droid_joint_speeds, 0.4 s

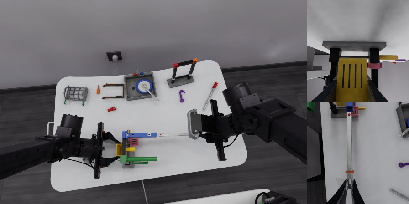R joints 13 83 45 -37 -29 -68, 250 -165 139, 6 51 -86, 99 -12 0, 7. L joints -17 108 40 -7 48 -106, 241 92 65, -9 -76 -64, 99 -11 0, 40. Camera 135 -7 743, 37 -5 -93, -13 -99 0

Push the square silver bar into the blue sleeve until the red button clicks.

[0.10, 0.00, 0.00, 0.06, 0.04, 0.11, 1.00, 0.00, 0.00, -0.01, 0.01, 0.00, 0.00, 1.00]
